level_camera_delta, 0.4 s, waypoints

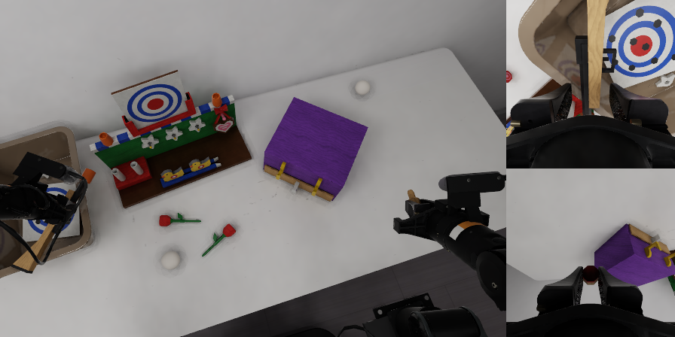R 299 570 165, -4 81 59, -100 1 -8, 19. L -396 644 192, 10 96 26, -94 0 34, 43. Camera 767, 0 92 39, 100 0 0

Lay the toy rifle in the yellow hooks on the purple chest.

R500500500500500500481 L501514501500500500501
